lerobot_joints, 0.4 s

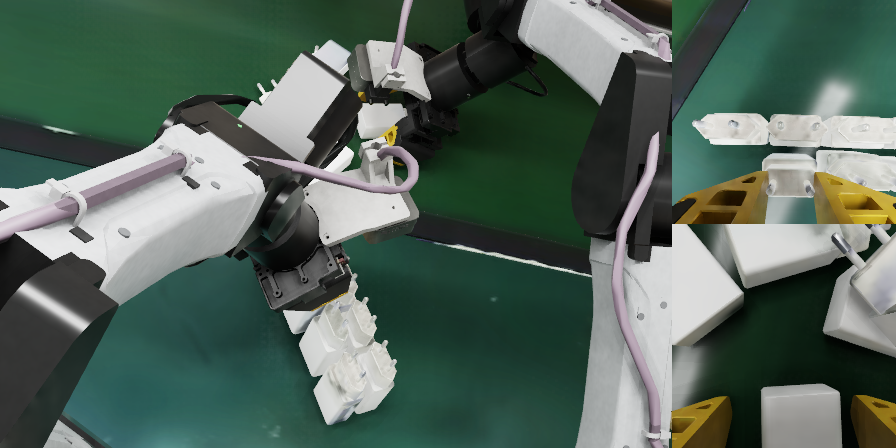R joints 11 141 117 -57 -31 -97, 481 -34 20, 2 53 -85, 94 28 20, 59. L joints -28 69 39 -30 19 29, 226 30 95, 27 -50 -82, -88 -47 -1, 21. Camera -173 159 704, 58 -18 -79, 6 -96 27
{"right_j1.pos": 10.7, "right_j2.pos": 141.3, "right_j3.pos": 116.5, "right_j4.pos": -57.5, "right_j5.pos": -30.5, "right_j6.pos": -97.1, "right_grip.pos": 63, "left_j1.pos": -27.9, "left_j2.pos": 69.1, "left_j3.pos": 39.2, "left_j4.pos": -30.3, "left_j5.pos": 18.9, "left_j6.pos": 29.1, "left_grip.pos": 22}

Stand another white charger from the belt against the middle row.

{"right_j1.pos": 10.6, "right_j2.pos": 141.4, "right_j3.pos": 117.4, "right_j4.pos": -58.1, "right_j5.pos": -30.6, "right_j6.pos": -97.4, "right_grip.pos": 21, "left_j1.pos": -27.9, "left_j2.pos": 69.1, "left_j3.pos": 39.2, "left_j4.pos": -30.1, "left_j5.pos": 18.7, "left_j6.pos": 29.0, "left_grip.pos": 0}
